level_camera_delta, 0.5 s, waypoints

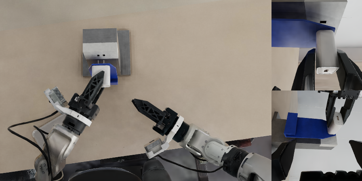R 4 813 174, -83 -11 55, 0 -98 -19, 80. L -77 765 222, 48 0 88, 0 -100 0, 23. Camera 935, 0 97 24, 100 0 0

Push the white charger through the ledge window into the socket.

R500500500500500500501 L500499512500500501477
